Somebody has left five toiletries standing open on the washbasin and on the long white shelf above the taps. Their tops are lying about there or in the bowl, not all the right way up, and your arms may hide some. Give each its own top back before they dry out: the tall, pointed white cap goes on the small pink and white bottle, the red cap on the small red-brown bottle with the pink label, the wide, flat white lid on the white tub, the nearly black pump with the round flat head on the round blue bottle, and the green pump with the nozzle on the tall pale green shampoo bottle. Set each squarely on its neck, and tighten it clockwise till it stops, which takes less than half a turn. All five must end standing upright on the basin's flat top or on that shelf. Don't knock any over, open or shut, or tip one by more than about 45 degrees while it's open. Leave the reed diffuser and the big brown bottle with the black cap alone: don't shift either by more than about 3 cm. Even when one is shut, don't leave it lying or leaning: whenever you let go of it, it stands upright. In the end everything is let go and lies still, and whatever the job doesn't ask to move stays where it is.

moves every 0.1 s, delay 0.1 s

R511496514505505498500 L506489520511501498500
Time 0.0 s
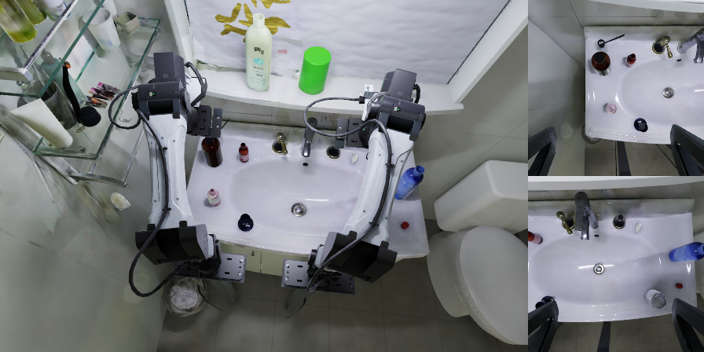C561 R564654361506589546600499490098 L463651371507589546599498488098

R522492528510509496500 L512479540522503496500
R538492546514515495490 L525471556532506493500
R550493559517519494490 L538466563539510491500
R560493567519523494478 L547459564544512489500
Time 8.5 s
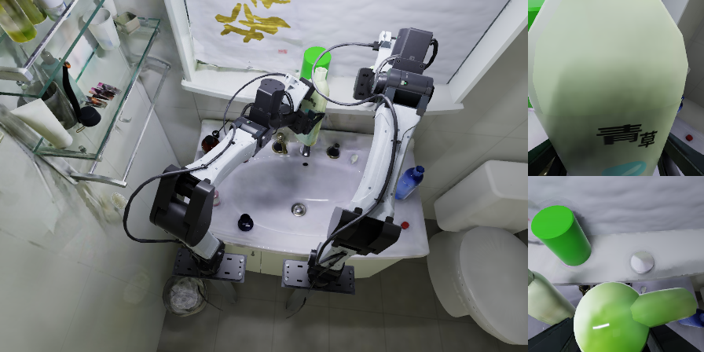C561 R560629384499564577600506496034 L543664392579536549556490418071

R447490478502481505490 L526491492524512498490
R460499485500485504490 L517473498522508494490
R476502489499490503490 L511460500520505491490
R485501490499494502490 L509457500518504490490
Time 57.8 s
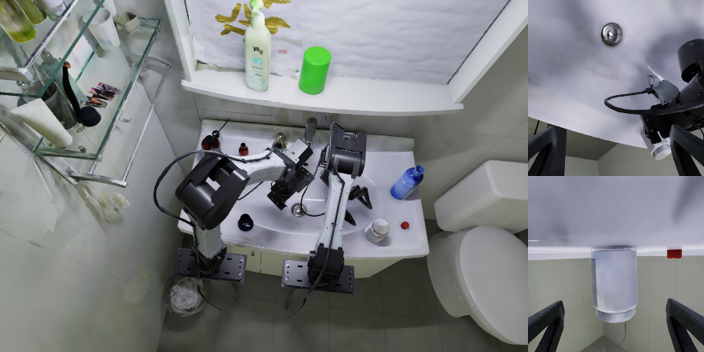C561 R592745343563534431573502568088 L530721355534594505572471563098

hold
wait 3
R503504499502500500500
R506506499502499500500
R510509494
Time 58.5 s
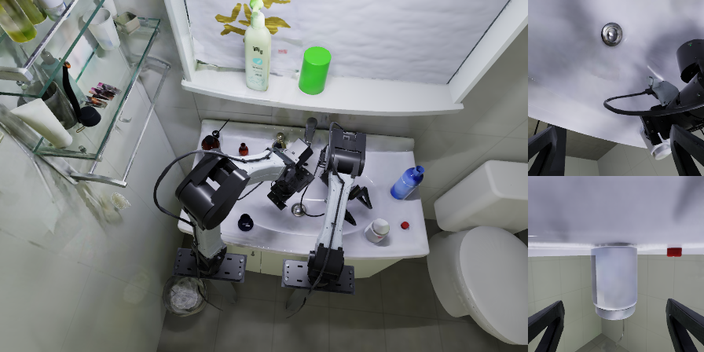C561 R592744343564533431573503569088 L530721355534594505572471563098

R513512491503499499500
R517513487503500499500
R518513487504500499500
R518512489504500499500
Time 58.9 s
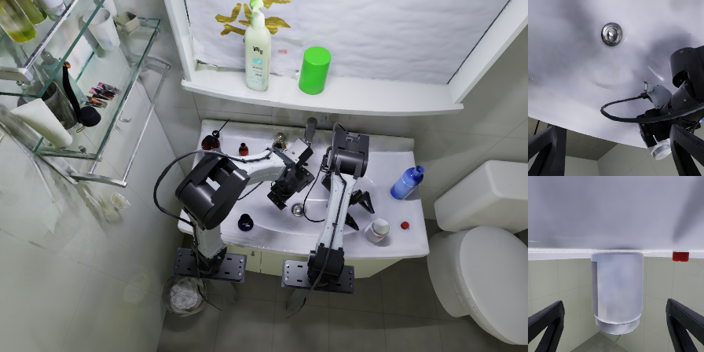C561 R595747338564532430572505569088 L530721355534594505572471563098

R517511490504500499500
R517510493505500499500
R516509493505500499500
R515508494505500499500
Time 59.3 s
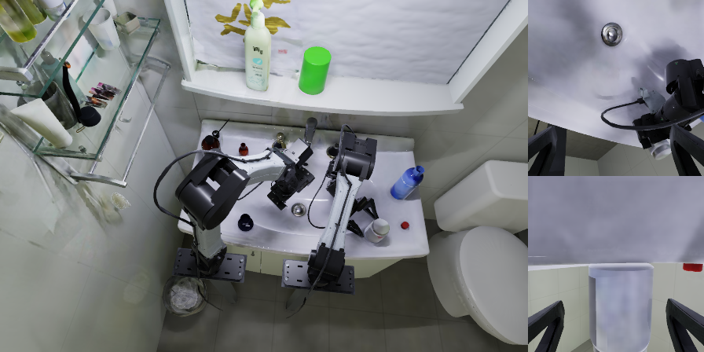C561 R599749333564532430573506569088 L530721355534594505572471563098

R514506496505500498500
R513505498505500498500
R512503499505500498500
R510503499505500498500
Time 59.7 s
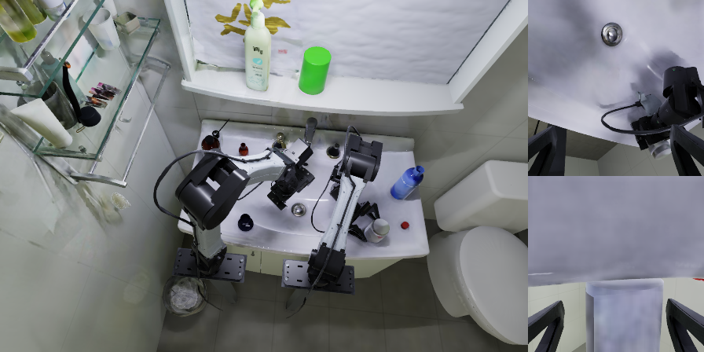C561 R601751330564532430573506568088 L530721355534594505572471563098

R509502500504501498500
R508501503505501498500
R507500504505500498500
R506500505505500498500
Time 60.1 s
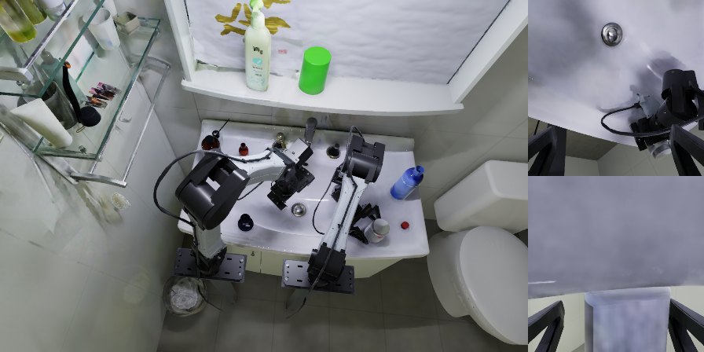C561 R602751329563531429573507568088 L530721355534594505572471563098

R506500504505500498500
R506499505505501498500
R505499504504501498500
R504497504504500499500
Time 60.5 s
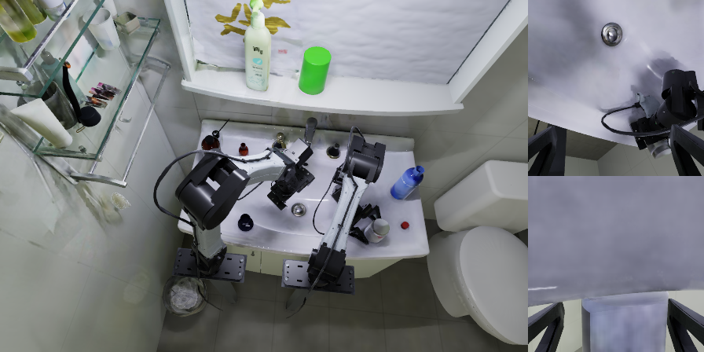C561 R603752329563532430573505568088 L530721355534594505572471563098

R503497505503500499500
R502497504
R501499502
hold
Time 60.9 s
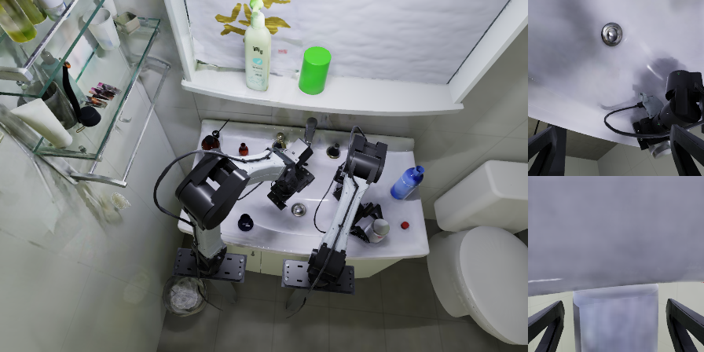C561 R604751330564534431573503568088 L530721355534594505572471563098

hold
R500500500500500500460 L500499500500500499476
R499500499500500500460 L500499500500500499476
R499500499500500500460 L500499500500500500487
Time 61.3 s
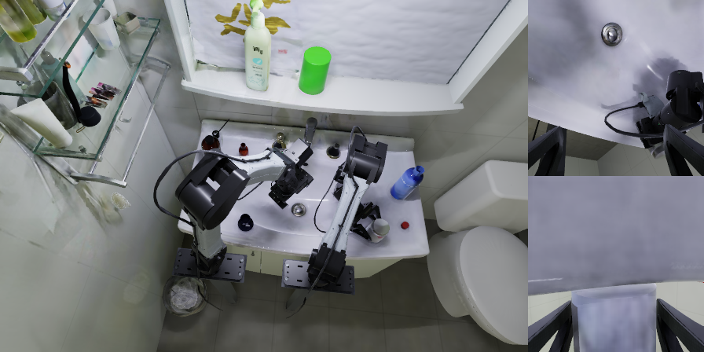C561 R604751330564534431573502568065 L530721355534594505572471563081

R499500499499500500460
R499500499499500500460
R499500499499500500460
hold
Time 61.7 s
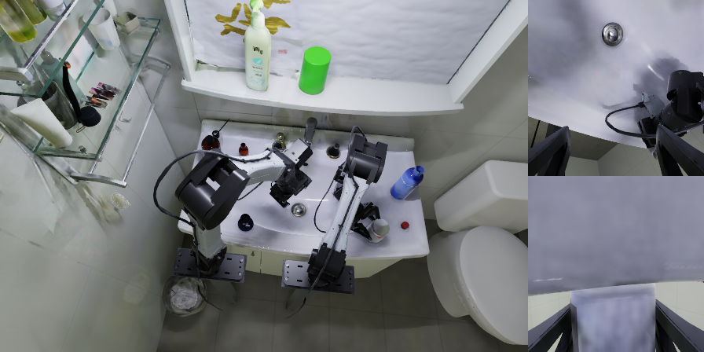C561 R604751330564534431573502568061 L530721355534594504572471563074

hold
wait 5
R497497496498501502490
R495494494498503502490
R485485491500509503490
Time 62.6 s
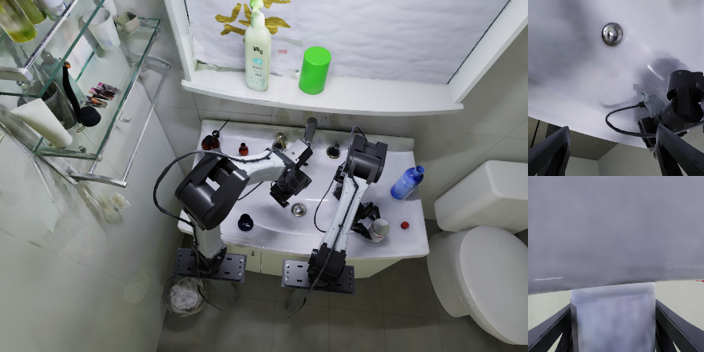C561 R604751330564534431573502568061 L530721355534594505572471563074

R476476488502515504490
R460469494509526503490
R448465503515536502490
R434471514520546500490
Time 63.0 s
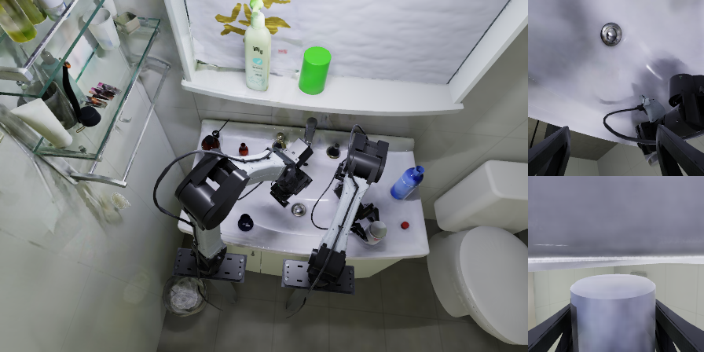C561 R598746327551538423583501556061 L531721355534594505572471563074

R424478519522553499490
R418487522520560499490
R414492524518565500490
R415498531514569500490
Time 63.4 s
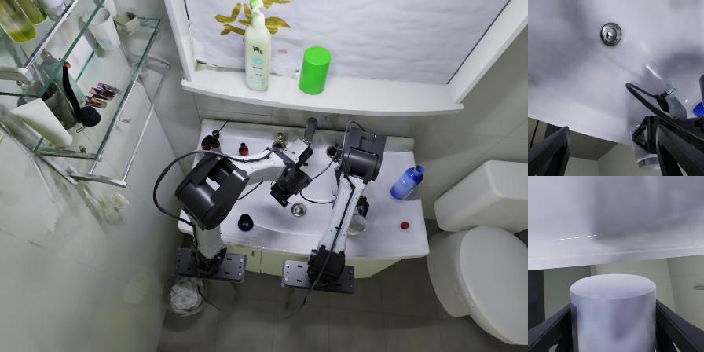C561 R578742334514556418599491511061 L531721355534594505572471563074

R416501536511571500490
R420503542507569500490
R423505546504568501490
R432504545501559502490
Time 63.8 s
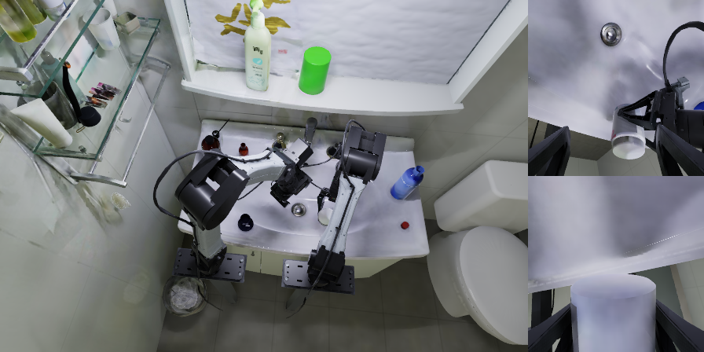C561 R556745342466563430585489449061 L531721355534594505572471563074

R439501542500551504490
R455497535501537504490
R467495528502526504490
R480493523504517503490
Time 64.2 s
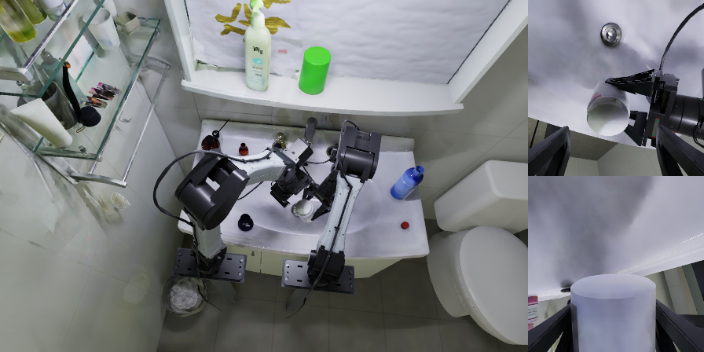C561 R541747349440561448555485418061 L531721355534594505572471563074

R488493519505511503490
R492493515506507503490
R493493513506505502490
R494494512506504502490
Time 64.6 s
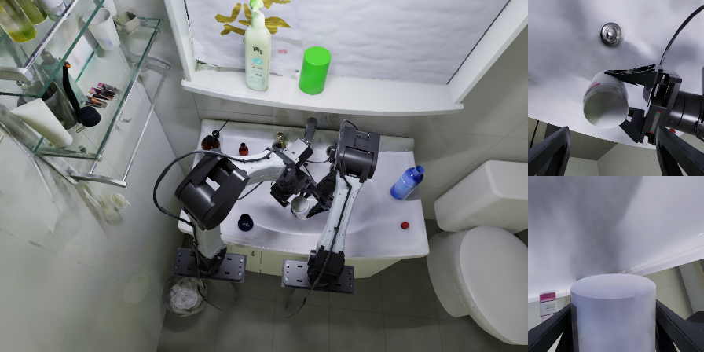C561 R538747351436560453548484414061 L531721355534594505572471563074

R494494511506504502490
R495495510505503502490
R496497506503502502490
R498499503
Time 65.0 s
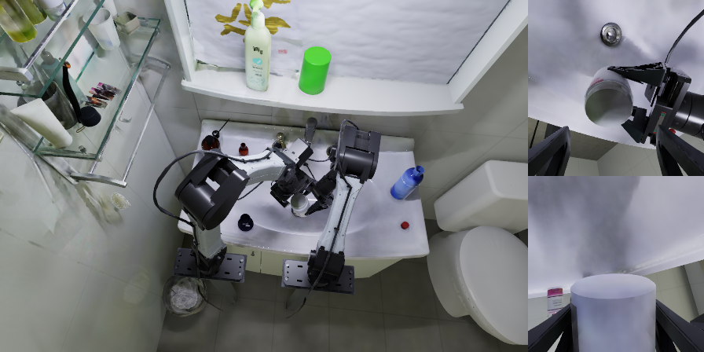C561 R537745354433561457546488412061 L531721355534594505572471563074

hold
hold
hold
hold
